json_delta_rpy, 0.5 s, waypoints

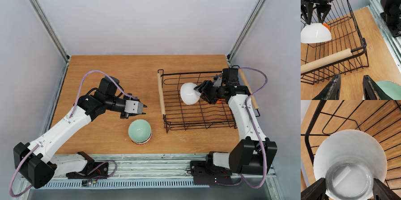R 326 -250 199, 50 45 -74, -39 -65 -66, 53. L 197 23 264, 4 -87 -48, -94 14 -32, 28. Camera -151 2 941, 51 -1 -86, -1 -100 1

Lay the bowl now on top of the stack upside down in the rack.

{"right": {"position": {"x": 23.6, "y": -21.5, "z": -31.2}, "rotation": {"roll": -27.9, "pitch": 14.8, "yaw": -1.2}, "grip": 0.51}, "left": {"position": {"x": -60.4, "y": 84.0, "z": -75.7}, "rotation": {"roll": 31.5, "pitch": -14.6, "yaw": -11.2}}}
